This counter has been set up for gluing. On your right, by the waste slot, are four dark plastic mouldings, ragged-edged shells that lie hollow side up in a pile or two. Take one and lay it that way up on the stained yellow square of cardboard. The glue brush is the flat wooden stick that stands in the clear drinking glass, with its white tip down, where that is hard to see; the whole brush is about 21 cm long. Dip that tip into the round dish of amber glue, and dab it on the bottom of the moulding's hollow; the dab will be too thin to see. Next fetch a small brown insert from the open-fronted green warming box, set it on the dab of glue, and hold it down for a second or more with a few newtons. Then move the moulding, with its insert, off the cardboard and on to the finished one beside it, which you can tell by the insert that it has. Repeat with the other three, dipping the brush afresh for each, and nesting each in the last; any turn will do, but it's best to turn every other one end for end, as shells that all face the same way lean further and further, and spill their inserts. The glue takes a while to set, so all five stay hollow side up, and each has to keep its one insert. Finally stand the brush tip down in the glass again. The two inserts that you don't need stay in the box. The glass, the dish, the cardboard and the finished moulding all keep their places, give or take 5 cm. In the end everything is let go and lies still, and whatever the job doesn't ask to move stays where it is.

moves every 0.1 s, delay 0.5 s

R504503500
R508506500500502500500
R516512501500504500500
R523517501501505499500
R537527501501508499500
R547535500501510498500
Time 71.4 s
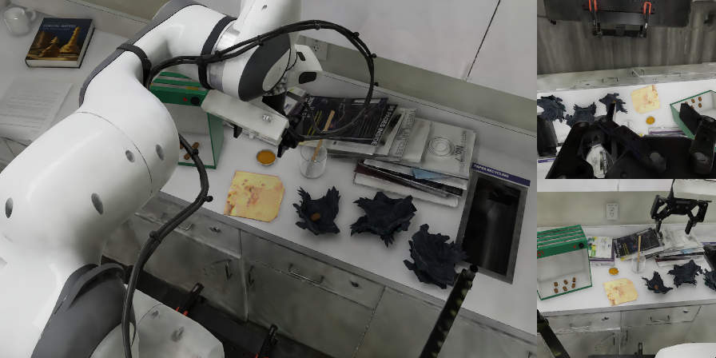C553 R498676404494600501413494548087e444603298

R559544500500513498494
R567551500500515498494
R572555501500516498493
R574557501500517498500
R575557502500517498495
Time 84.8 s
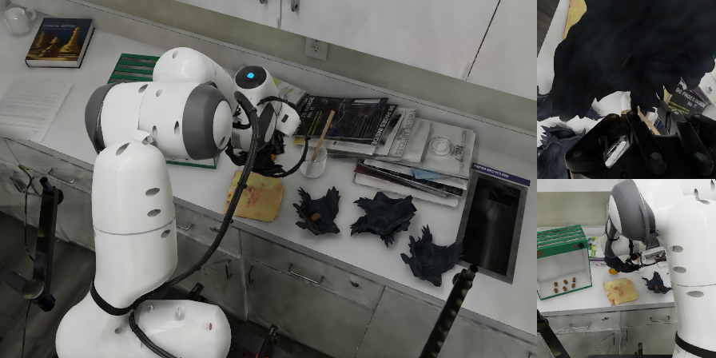C553 R511762477522594527479478595034e461631380

R493528509505494497490
R493518510504496498490
R493513509503497499490
R493507507503497500490
R492502505503498500490
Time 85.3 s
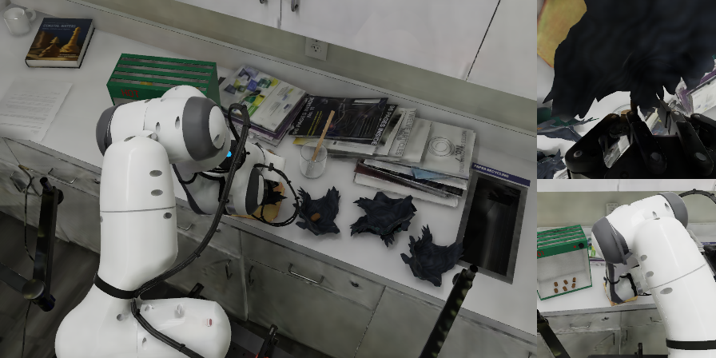C553 R508786475531581550457465583034e457651392

R492499503503498501490
R492499502
R492499501502498501514
R492499501502498501514
R492500501502498501514
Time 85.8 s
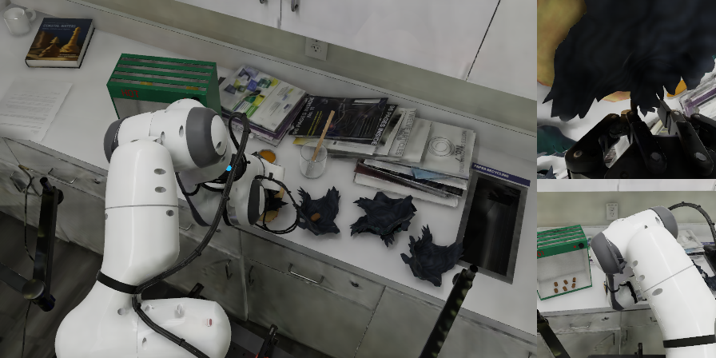C553 R508794477532579552454465581034e457660396

R493500500501499501509
R496500499
R498500499
hold
hold
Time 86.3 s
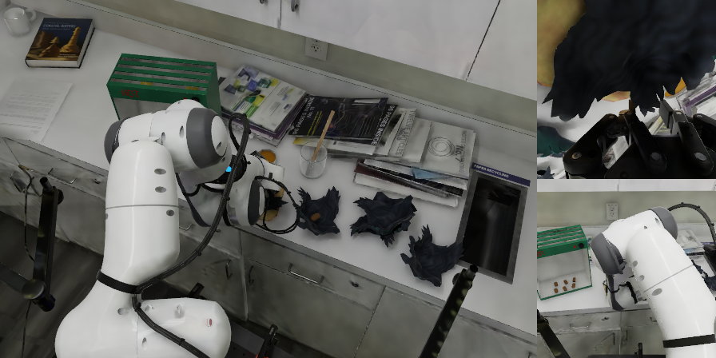C553 R507794478531578554453463580043e457661396

hold
hold
hold
hold
hold
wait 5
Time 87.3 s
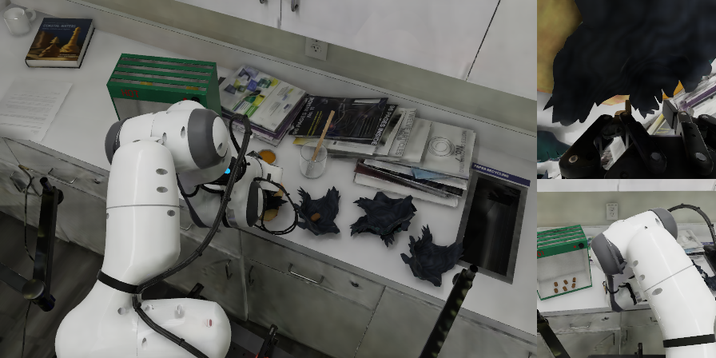C553 R506794478530578555453463580048e457661396

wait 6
R498491494
R495485489
R495475486
R494467484499499500500
R503465492496495498500
R512465500493492497500
R531464512489488495495
R546462521486486494495
R560458531484483493493
R567454539483481493500
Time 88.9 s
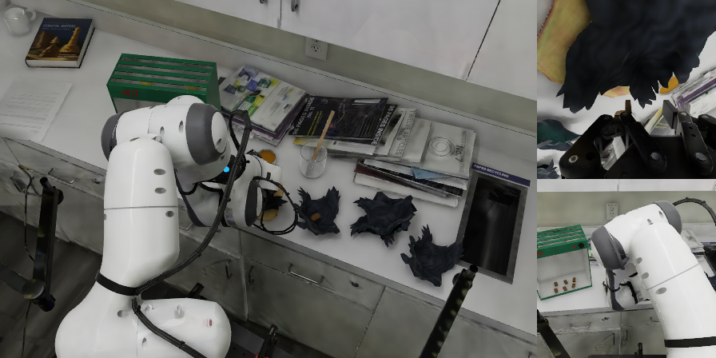C553 R505788475530578555452463580048e458655394

R567455543484481493495
R565457544484481493500
R555470540486483494495
R544484538487485495500
R531508535491490497500
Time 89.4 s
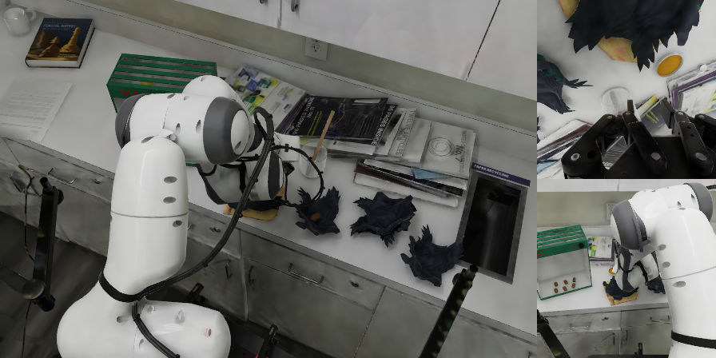C553 R516775479525585547436478574041e469642386

R524528534494494499500
R516540529497498500500
R512544524
R508536518
R505527514
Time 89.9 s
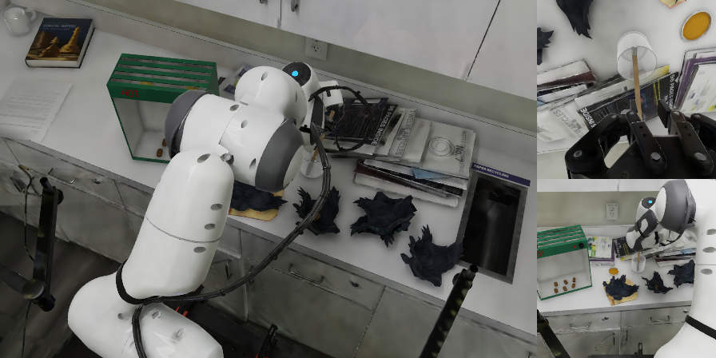C553 R539756490523590536419498559034e489639377

R503518511
R502514509
R501513508
R501514507
R500513506
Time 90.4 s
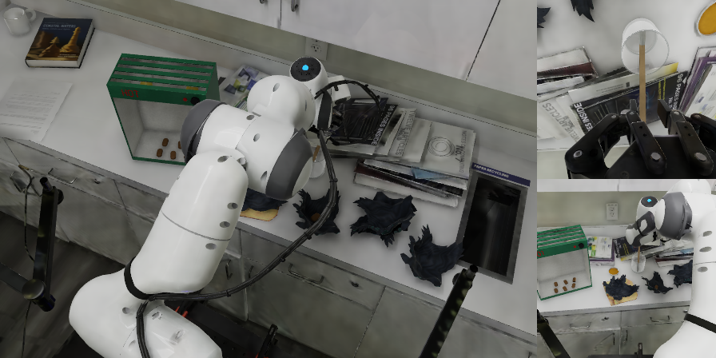C553 R544762496523591534416501555034e493648380

R500510506
R500505504
R501500502
R501498500
R501497499
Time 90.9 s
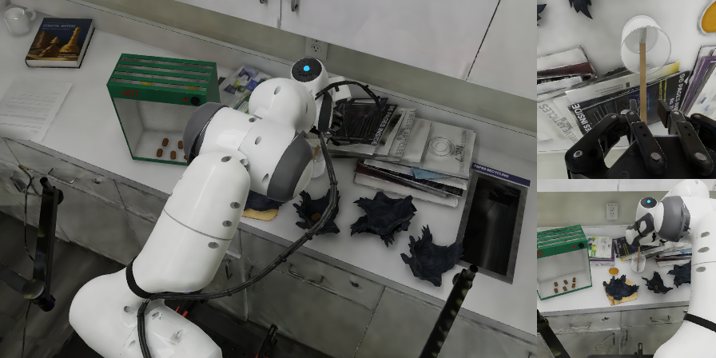C553 R545764498523592533416501555034e493651381

R501498498
R500499497
R500499497
R499499497
R499499497
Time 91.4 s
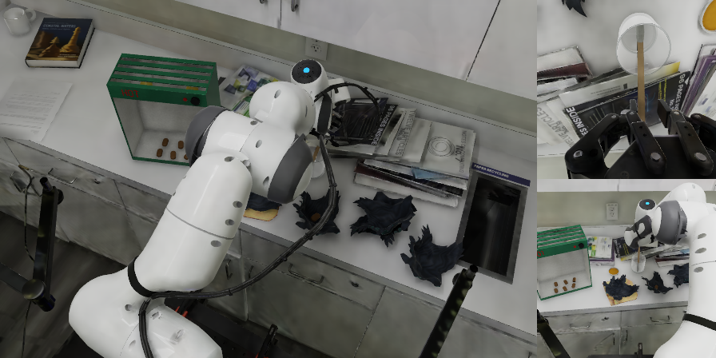C553 R545767500522592534417500555034e494654383

R499499497
R499499498
R501506500
R503514502500498500500
R505521504
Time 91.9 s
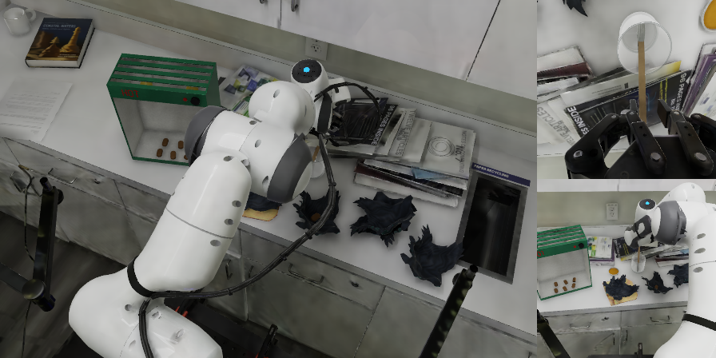C553 R545767500523592533417500556034e493654383

R506527507
R508527511
R509525514
R508518514502497499500
R507511512502497499500
R505506510502497499500
R504503509501497499500
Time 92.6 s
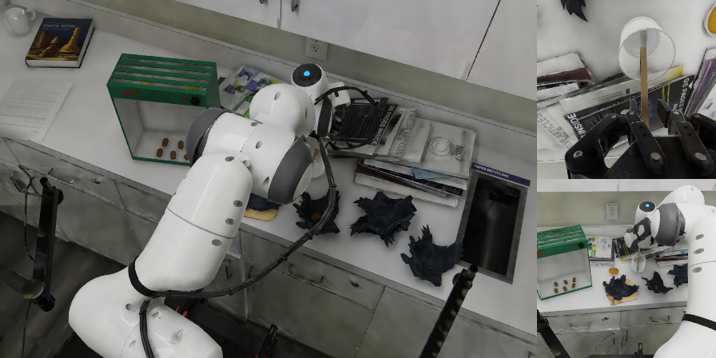C553 R545771499522592532417500556034e494656383

R504503508501497499500
R503504508501497499500
R503505506501497500465
R501504504501498500465
R500502503501499501468
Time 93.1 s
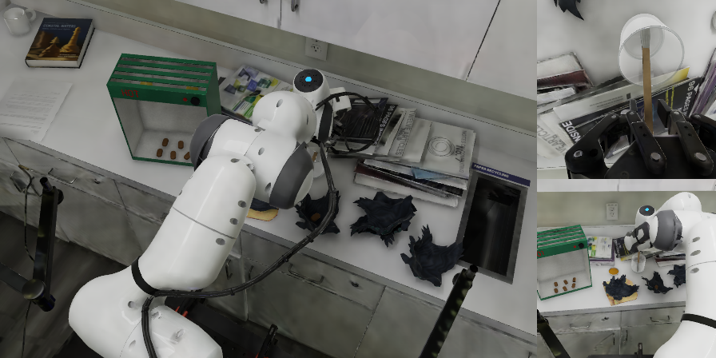C553 R546775500522592532418500557034e495661385

R500500502501500501478
R499499501501500501487
R500499500500500501488
R500499499500500500488
hold
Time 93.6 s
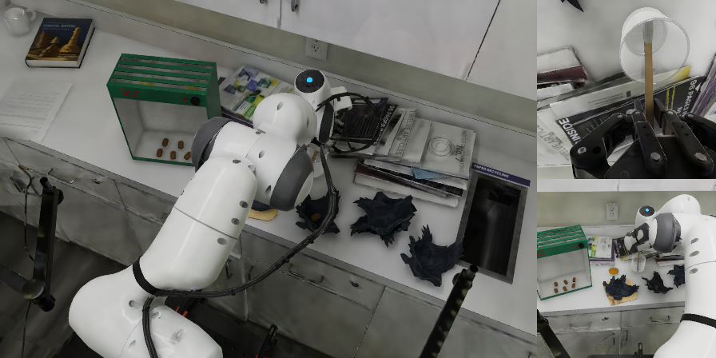C553 R547776502522592533416501554018e495663385

hold
hold
hold
R501491501
R502481502
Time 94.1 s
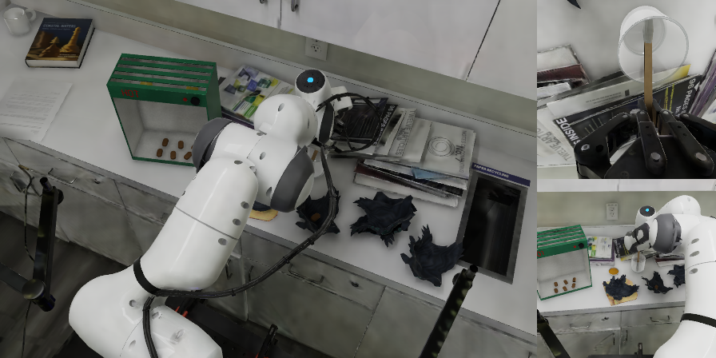C553 R547776502522592534416500554012e495664385

R503467504
R503456504501500500490
R502442501502500498490
R500433497503500497490
R495435491503500497490
R491440486503500497490
R482456479502501498490
R475471475
R462491472
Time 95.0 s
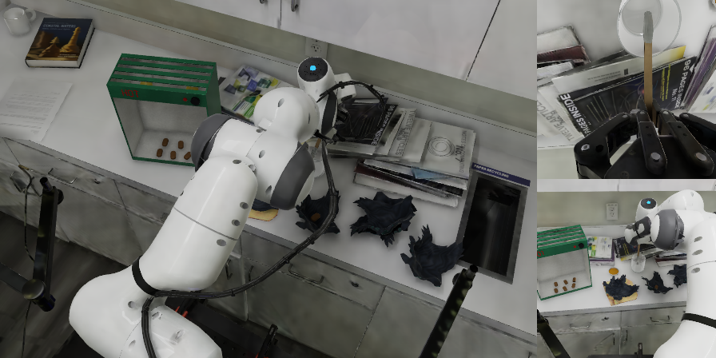C553 R549766506523590537416499554012e495661384

R452504470
R442515480500503499490
R437519489500504499490
R440519504500504499490
R446518516501504499490
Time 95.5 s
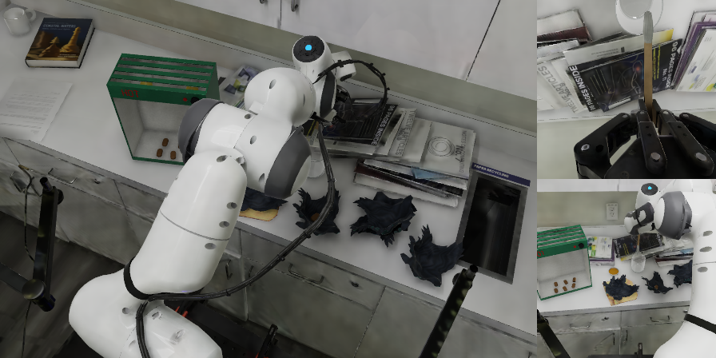C553 R546746506526587542415499553012e491646381

R462517529502503499490
R476520538502503498490
R491528535502503498490
R499536530501504498490
R503535520501504498490
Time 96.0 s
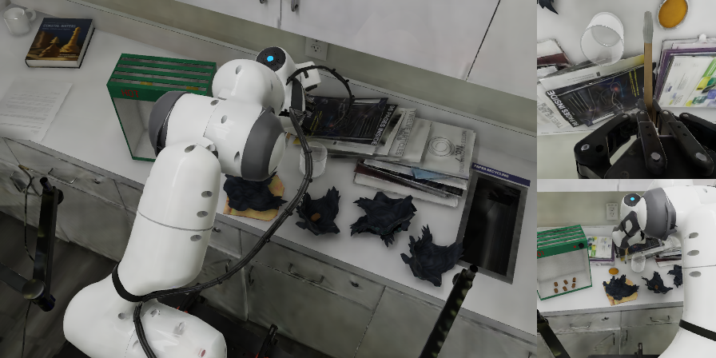C553 R524754505525588541415500553012e481643383

R505530514501504499490
R504517510501503499490
R504506509501503499490
R503499507501503499490
R503497505501503499490
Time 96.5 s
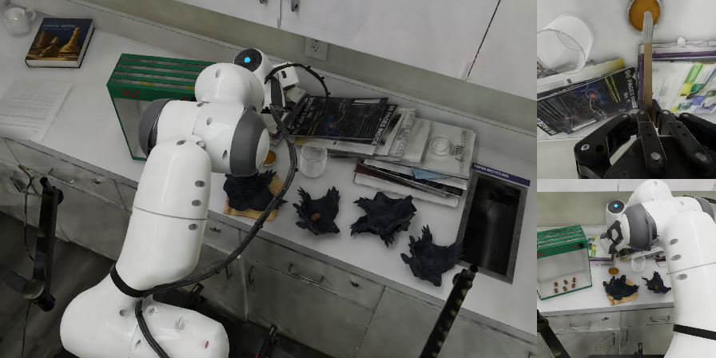C553 R514763514525587541415499553012e475651390

R502497503501503499490
R502499502501503499490
hold
hold
hold
